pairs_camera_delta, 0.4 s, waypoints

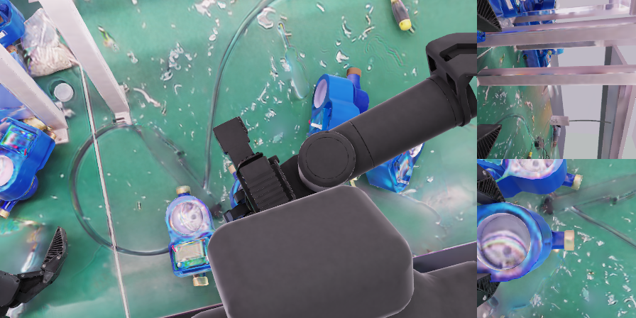R 38 86 1060, -3 20 98, 89 -43 12, 77. L -327 77 949, 32 -90 30, 95 31 -6, 108. Camera 1176, 0 -24 -97

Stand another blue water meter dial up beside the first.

R: position x=-12 y=+7 z=+17 rotation rx=-4.4 ry=+5.6 rz=+10.9 grip=-40 | L: grip=+1
